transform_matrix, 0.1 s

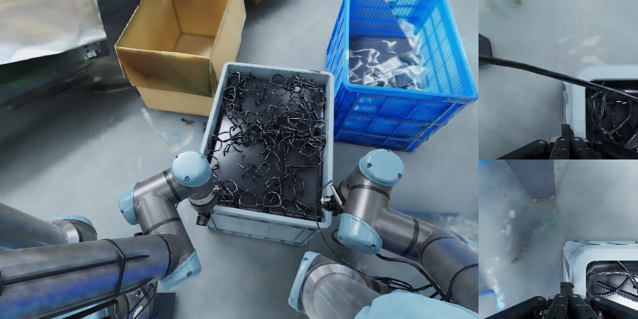R 267 -278 360, 0 0 -100, 17 99 0, 0. L 270 98 352, -1 0 -100, 99 -17 -1, 0. Camera 52 -19 1126, 45 3 -89, 1 -100 -3
right matrix: -0.986 0.168 -0.002 0.267 0.168 0.986 0.004 -0.278 0.003 0.003 -1.000 0.360; gripper: 0.000
left matrix: 0.169 0.986 -0.008 0.270 0.986 -0.169 0.004 0.098 0.002 -0.008 -1.000 0.352; gripper: 0.000

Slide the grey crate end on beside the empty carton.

right matrix: -0.997 0.079 -0.003 0.268 0.079 0.997 0.004 -0.279 0.003 0.003 -1.000 0.379
